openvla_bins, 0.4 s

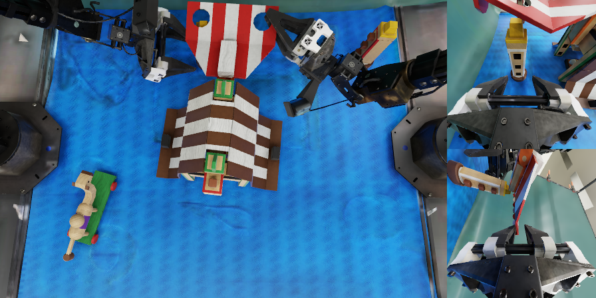R 91 -234 556, -80 -60 -6, -4 14 -99, 19. L -77 -214 694, 86 11 49, 0 98 -21, 59. Camera 678, 0 -20 -98

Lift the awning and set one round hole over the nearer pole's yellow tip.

128 128 128 128 128 128 78 95 125 126 130 129 128 228
